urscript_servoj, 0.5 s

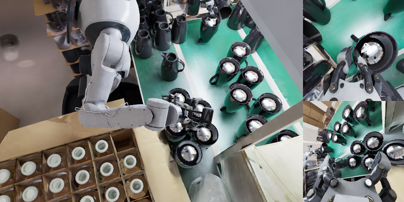R joints -118 -35 161 -112 10 20 73, 358 -517 390, 79 21 -58, -21 -79 -57, 121. L joints 6 -54 -13 -49 9 -11 -54, 652 290 209, 45 -23 -86, -38 -93 5, 3. Camera 129 -823 1147, 4 45 -89, 100 -8 0
servoj([-2.0569, -0.6031, 2.8032, -1.9492, 0.1742, 0.3426, 1.2809]) # right
rq_move(0) # right
servoj([0.1073, -0.9457, -0.2282, -0.8601, 0.1523, -0.1857, -0.9505]) # left
rq_move(249) # left

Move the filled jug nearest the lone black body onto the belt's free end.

servoj([0.1313, -0.9673, -0.2225, -0.8238, 0.1599, -0.2031, -0.9127]) # left
rq_move(255) # left
